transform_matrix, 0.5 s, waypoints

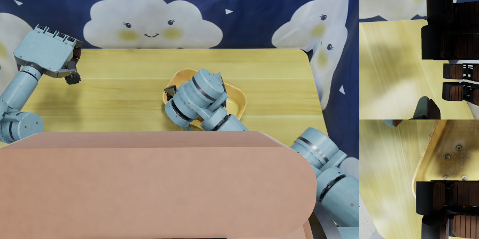R 405 -86 73, -63 -18 -76, -67 62 41, 144, tips -77 -43 123, -127 -205 90, -99 -215 88, -14 -82 62, 5 -92 53. L 507 273 166, 2 16 -99, 100 8 3, 20, tips -72 82 101, -70 109 105, -48 122 106, -12 82 60, 8 91 52. Camera 8 -14 846, 44 -2 -90, -1 -100 1
right matrix: -0.395 -0.669 -0.629 0.405 -0.763 0.621 -0.182 -0.086 0.512 0.408 -0.755 0.073; gripper: 0.144; thumb: -0.077 -0.043 0.123; index: -0.127 -0.205 0.090; middle: -0.099 -0.215 0.088; ring: -0.014 -0.082 0.062; little: 0.005 -0.092 0.053
left matrix: -0.088 0.996 0.019 0.507 0.984 0.084 0.157 0.273 0.155 0.032 -0.987 0.166; gripper: 0.020; thumb: -0.072 0.082 0.101; index: -0.070 0.109 0.105; middle: -0.048 0.122 0.106; ring: -0.012 0.082 0.060; little: 0.008 0.091 0.052

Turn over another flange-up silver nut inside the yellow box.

right matrix: -0.391 -0.668 -0.633 0.401 -0.761 0.621 -0.186 -0.083 0.517 0.409 -0.752 0.071; gripper: 0.145; index: -0.127 -0.206 0.090; ring: -0.014 -0.081 0.062
left matrix: -0.087 0.996 0.019 0.507 0.984 0.083 0.157 0.272 0.155 0.032 -0.987 0.166; gripper: 0.021; thumb: -0.072 0.082 0.100
